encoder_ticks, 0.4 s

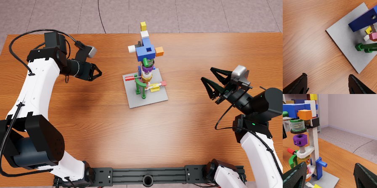R joints -19 64 30 33 -63 0, 325 -207 295, 73 69 0, 68 -73 -2, 53. L joints 7 105 89 -58 31 26, 408 217 184, 30 -48 -82, -45 -83 32, 47. Camera 58 35 795, 37 -1 -93, -2 -100 1
1836,2781,2393,2421,1337,2051,53,2133,3248,3061,1390,2398,2345,47

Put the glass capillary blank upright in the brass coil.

1836,2781,2393,2421,1337,2051,53,2261,3323,3118,1361,2314,1994,47
